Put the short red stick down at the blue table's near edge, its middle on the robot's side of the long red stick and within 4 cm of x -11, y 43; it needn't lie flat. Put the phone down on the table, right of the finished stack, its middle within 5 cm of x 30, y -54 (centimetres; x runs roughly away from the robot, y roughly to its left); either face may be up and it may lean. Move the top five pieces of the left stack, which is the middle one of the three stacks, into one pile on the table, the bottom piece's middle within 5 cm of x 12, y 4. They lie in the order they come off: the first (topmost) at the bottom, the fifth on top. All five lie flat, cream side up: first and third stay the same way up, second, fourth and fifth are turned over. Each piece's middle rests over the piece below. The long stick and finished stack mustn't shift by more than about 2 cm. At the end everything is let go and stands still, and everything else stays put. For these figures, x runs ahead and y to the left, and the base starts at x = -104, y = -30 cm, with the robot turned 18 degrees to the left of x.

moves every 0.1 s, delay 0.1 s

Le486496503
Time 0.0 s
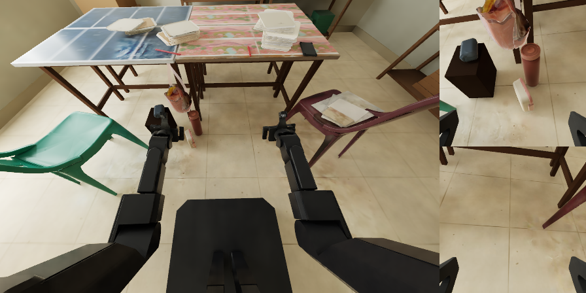C561 R563628351504554584599488502099e574604234 L429625349489551585599516503099e424602231

Le472490506
L499501500499502502500e463486509
L497500501e464484511
L499498503e467483514
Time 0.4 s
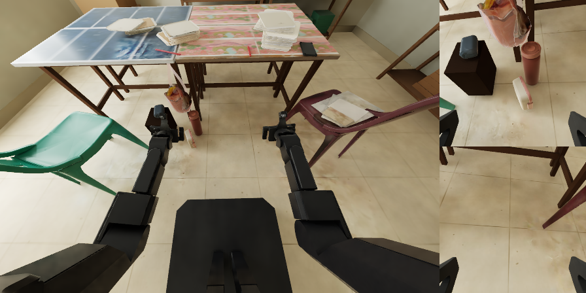C561 R563628351504554584599488502099e574604234 L429626348488552585599514505099e416599233

L500498502e469482516
Le466479518
L496500498
L498501498
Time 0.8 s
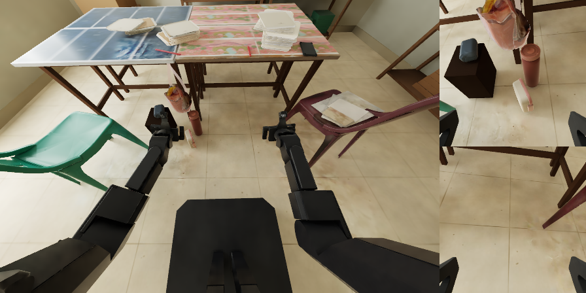C561 R563628351504554584599488502099e574604234 L429625349489551585599516503099e408594237

L499502498
L499503498
L499501499
L497500500
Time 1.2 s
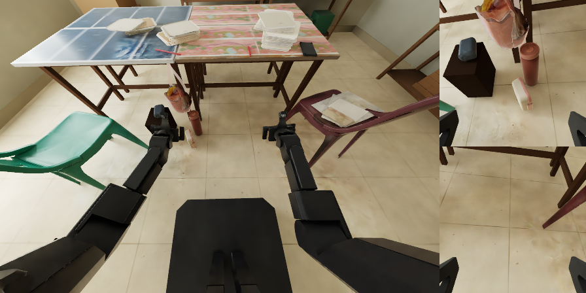C561 R563628351504554584599488502099e574604234 L430625349489551585599516503099e406593238

hold
hold
hold
hold
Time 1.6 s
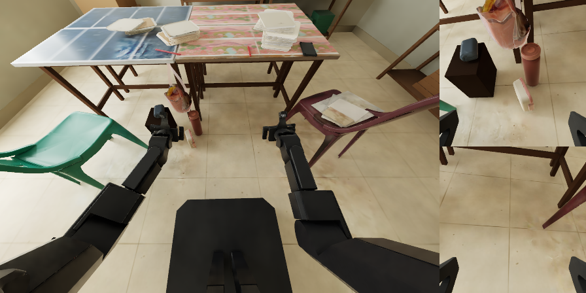C561 R563628351504554584599488502099e574604233 L429625349489551585599516503099e405592238

R505487493501502501500 L512486491501500499492
R509472486501503502500 L524472481502500498492
R511460483504504502500 L536462476504501496487
R515458483505505502500 L539467472502501495491
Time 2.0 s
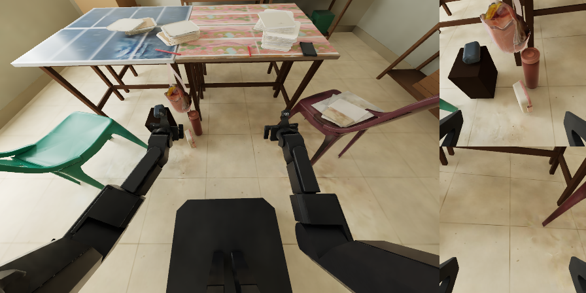C561 R564622348505554584599490500099e574604231 L433617346487550586599515506089e405593237

R515459482504505502500 L541467473502502495487
R516458482504505501500 L542464474502502495492
R515458483504504502500 L540465474502501495487
R515458482504504502500 L540465474503501494491
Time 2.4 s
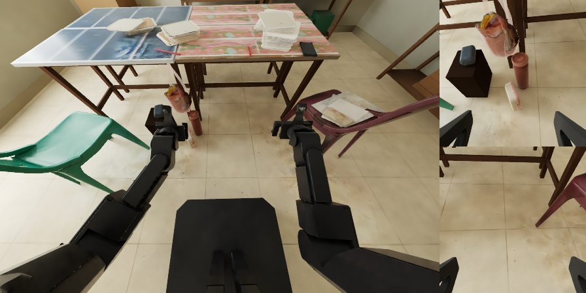C561 R569606340509552585600494493099e574604225 L447601335488548587599512507069e410596234

R516458482505504501500 L539466473502501494487
R514460482504504501500 L538467472501501494492
R515460481504505501500 L538466474502502494487
R514458482505505502500 L537465474502501494492
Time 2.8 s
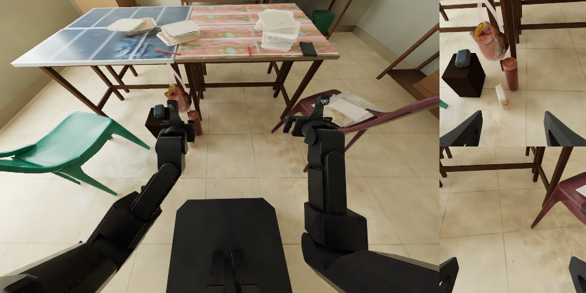C561 R574593334512550586599497488099e576604223 L459589327490547588599507507053e417599235

R514459481504504502500 L536465475502501494487
R514459482504504501500 L538464476502501493491
R511472490504503499500 L524477485502501495495
R504485497503501499500 L512490496502502496500
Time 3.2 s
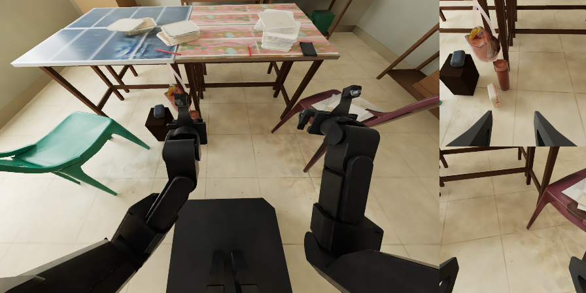C561 R579580327516549586598500482099e577603222 L471576318492545589600502508037e429603236

R502496500
R502497501 L499502500e503502496
R502496501 Le504502496
R502497501 L500502499
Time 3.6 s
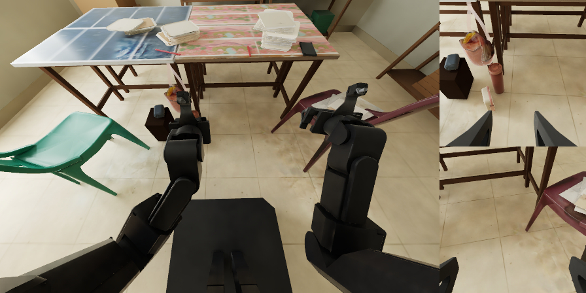C561 R579579327516548586598500482099e577603223 L473574318494544590600501506037e432604237

R502497501 L500502499
R502499500 L500502499
L500502499
hold
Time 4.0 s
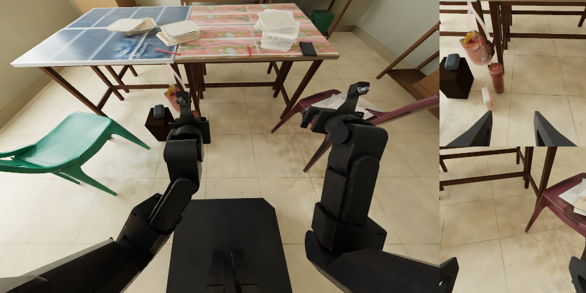C561 R579578327516547587598500482099e578603223 L473575318494544590600501506037e432604237

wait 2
B505499499
B510498498
B514497498
B518496498
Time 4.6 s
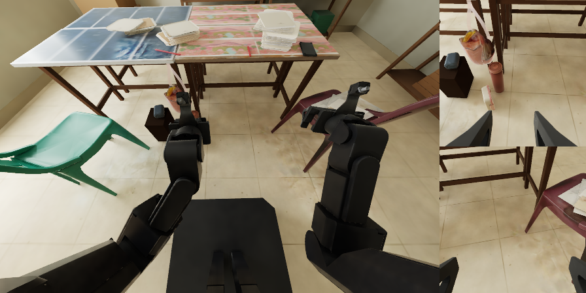C561 R580578328516547587598500482099e578603224 L473575318494544589600501506037e433604237

B520495497
B520495497
B520495497
B520495497
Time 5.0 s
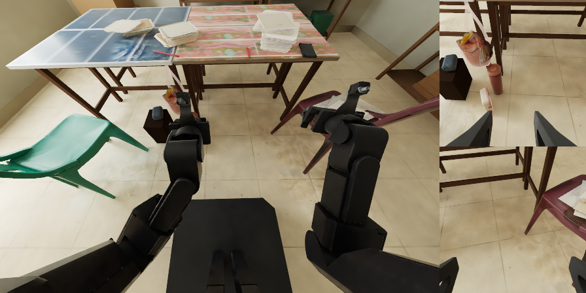C562 R586581329517547586598500481099e583606225 L479578320495544589600501505037e438606239

B520495497
B520495497
B520495497
B520495497
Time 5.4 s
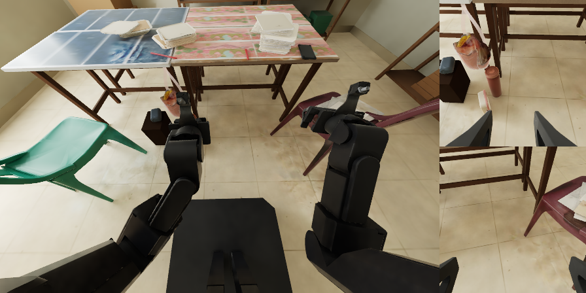C561 R587577324517547586598500481099e584603221 L481575316495544589600501505037e439603235

B520495497
B520495497
B520496497
B520496497
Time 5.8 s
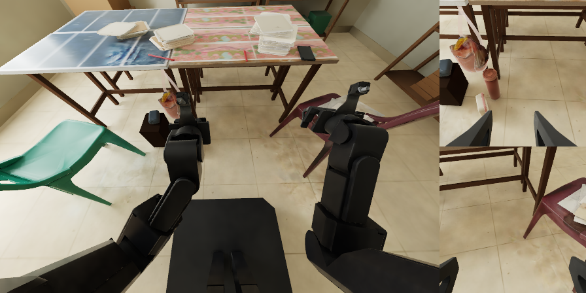C561 R585580327517547587598500481099e583605224 L479577318495544589600501506037e438606237

B520496498
B520495498
B519495497
B519495497
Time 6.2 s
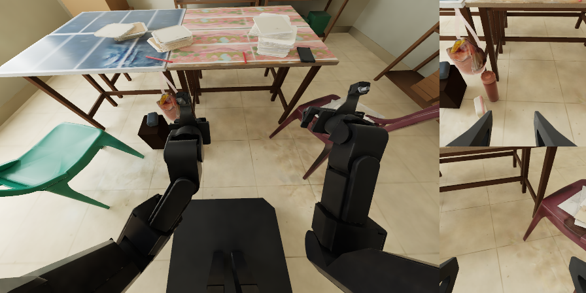C561 R586580327517547586598500480099e583605223 L479577319496544589600501505037e438605238

B519495497
B520495497
B520495497
B520495497
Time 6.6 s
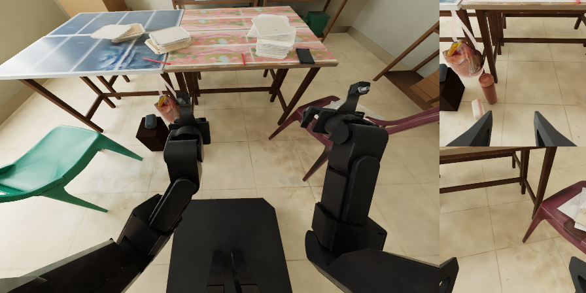C561 R585580331517547586598500481099e582605227 L479577322495544589600501505037e437606241

B520495497
B520495497
B520495497
B520495497
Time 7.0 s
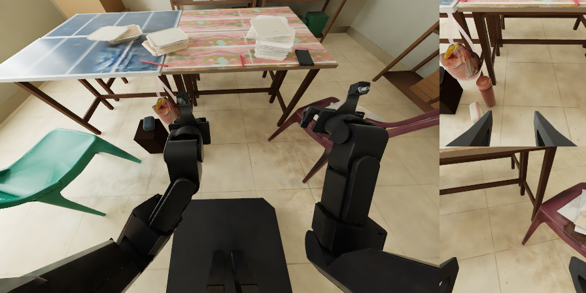C561 R586582326517547586598500480099e583607222 L480579318496544589600501505037e438608237

B520495497
B520495497
B520495497
B520495497
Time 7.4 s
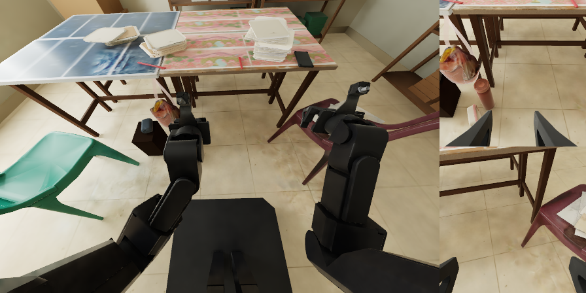C561 R582586328517547586598500480099e579611224 L475583320495544589600501505037e434612239

B520496497
B520496497
B520496498
B520495498
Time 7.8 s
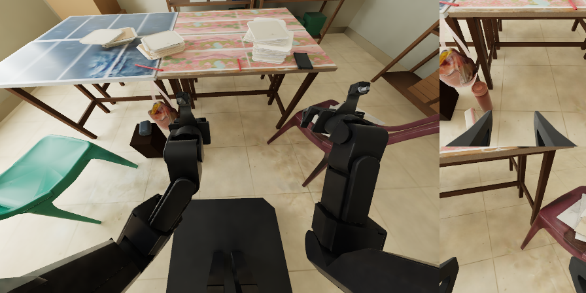C561 R588580327518547586598500479099e584605223 L481577320496544590600501504037e439606239

B520495497
B520495497
B520495497
B520495497
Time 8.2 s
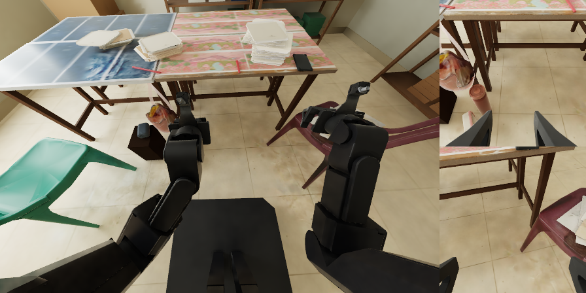C561 R586581329517547587598500481099e583606226 L479578321495544589600501506037e438607239

B520495497
B520495497
B520495497
B520495497
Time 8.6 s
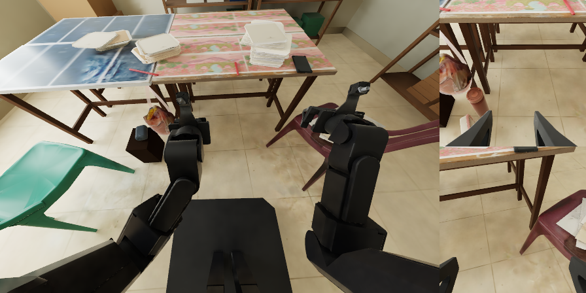C561 R584579328517547587598500481099e582604224 L478576319495544589600501506037e437605238

B520495497
B520495498
B520495498
B520496497
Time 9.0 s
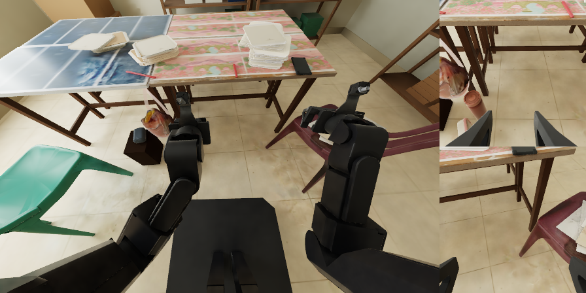C561 R584582328517547587598500481099e582607224 L478579319495544589600501505037e437607238

B520496497
B520496497
B520495497
B519495497
